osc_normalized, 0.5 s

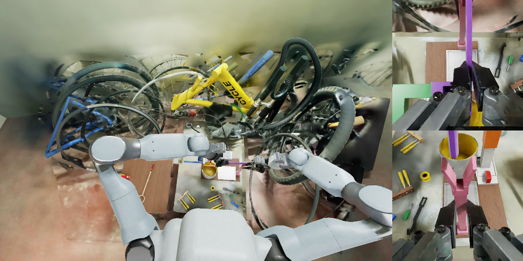R 376 -210 171, 2 74 -67, 100 -2 1, 12. L 376 -116 224, -1 -55 -83, -100 2 0, 5. Camera 79 34 1187, 46 3 -89, 5 -100 -1

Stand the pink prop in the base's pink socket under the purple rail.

[0.000, 0.000, 0.000, 0.000, 0.000, 0.000, 1.00, -0.002, -0.010, -0.037, 0.242, -0.004, 0.001, 0.96]
